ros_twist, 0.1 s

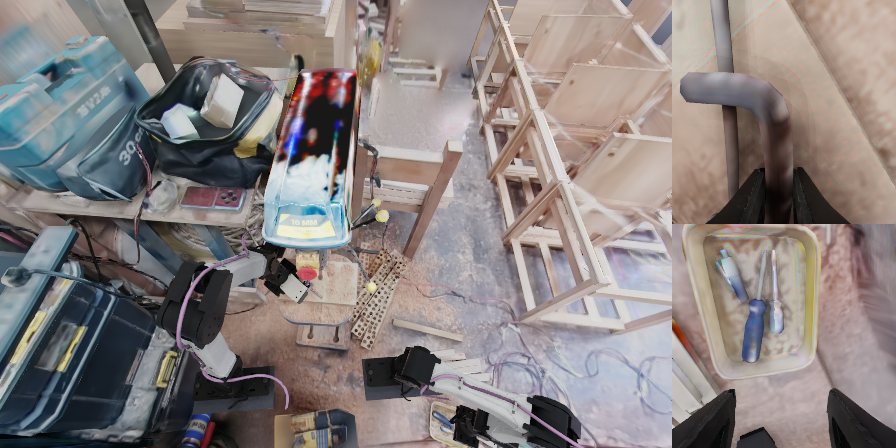R -152 -453 181, -10 0 -100, -91 41 9, 48. L 278 73 481, 8 -30 -95, -72 65 -26, 14. Camera -108 -44 1403, 55 -3 -83, -7 -100 0

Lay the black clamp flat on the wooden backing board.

right_twist: {linear: {x: -0.004, y: 0.002, z: 0.002}, angular: {x: 0.00, y: 0.00, z: 0.00}}
right_gripper: {position: 0.049}
left_twist: {linear: {x: -0.003, y: -0.001, z: -0.007}, angular: {x: -0.03, y: 0.00, z: 0.00}}
left_gripper: {position: 0.000}
